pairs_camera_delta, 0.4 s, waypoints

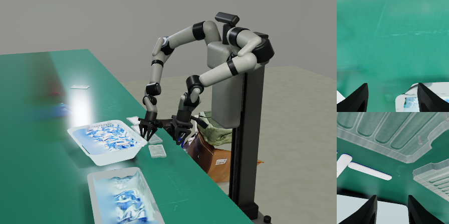R -114 130 1972, -24 96 -11, 86 16 -49, 29. L 36 117 1659, -25 93 26, 26 32 -91, 47. Camera 839, 0 -94 -34

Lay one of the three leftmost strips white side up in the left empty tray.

R: position x=-19 y=-4 z=+7 rotation rx=-3.4 ry=-7.8 rz=+0.2 grip=+1 | L: position x=+1 y=+0 z=-2 rotation rx=-0.1 ry=-0.3 rz=-0.1 grip=+1
